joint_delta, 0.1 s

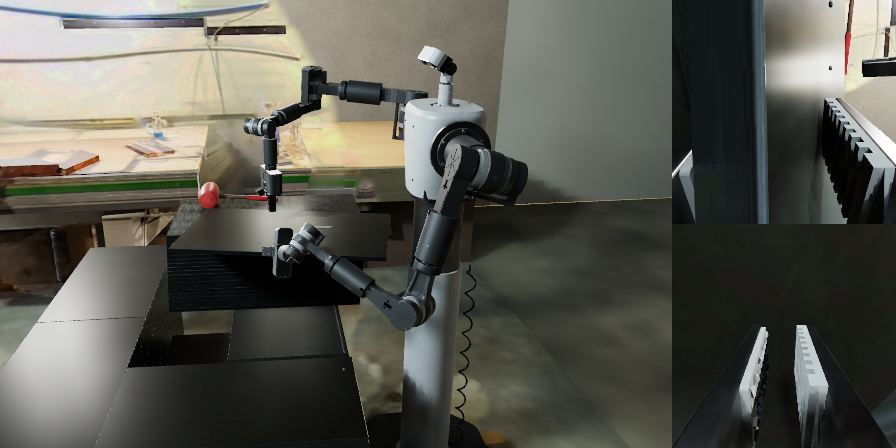R joints 5 73 -9 -72 96 83 40, 538 -229 366, 1 1 -100, 25 -97 -1, 13. L joints -106 -85 126 -102 -61 58 -36, 527 39 309, 15 -93 -34, -8 -36 93, 34. Camera 534 1775 1031, -10 -93 -34, -99 11 0

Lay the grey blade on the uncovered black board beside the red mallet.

R500500500500500500500541 L500500500500500500500466
